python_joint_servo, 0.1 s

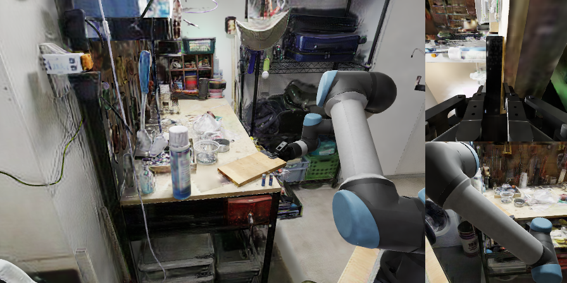R joints -235 -28 68 -40 -43 -90, 552 -233 12, 20 98 0, 0 0 -100, 18. Camera 72 615 560, 64 -63 -44, -71 -71 -1
arm.servo_j([-4.095, -0.483, 1.179, -0.692, -0.747, -1.575])
arm.gripper.move(0.018)

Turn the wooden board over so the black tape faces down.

arm.servo_j([-4.095, -0.493, 1.181, -0.686, -0.747, -1.587])
arm.gripper.move(0.000)
